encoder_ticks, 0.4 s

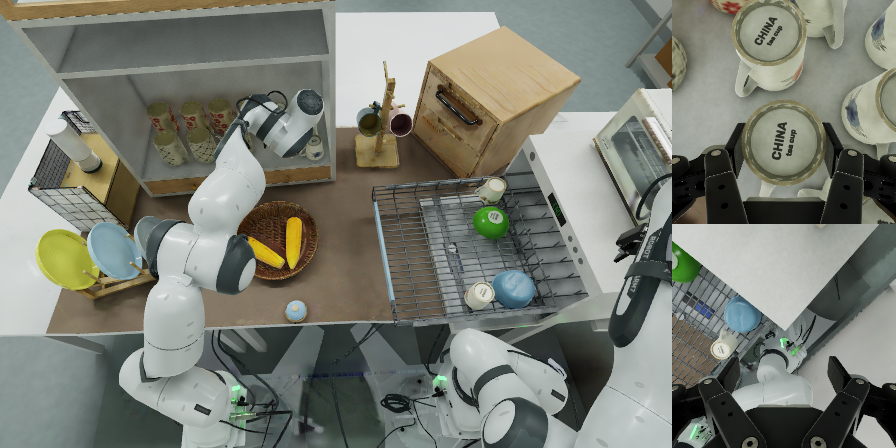R joints -34 -46 -10 -115 -9 69 4, 137 -585 431, -1 0 -100, -73 -68 1, 88. L joints -28 32 3 -77 27 126 -64, 760 136 167, 44 26 -86, 46 -89 -4, 59. Camera -89 18 1090, 49 -2 -87, -5 -100 0
1664,1521,1929,736,1947,2830,2091,88,1727,2417,2082,1175,2356,3477,1325,59

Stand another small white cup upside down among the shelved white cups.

1664,1521,1929,736,1947,2830,2091,88,1735,2429,2080,1185,2333,3491,1333,18
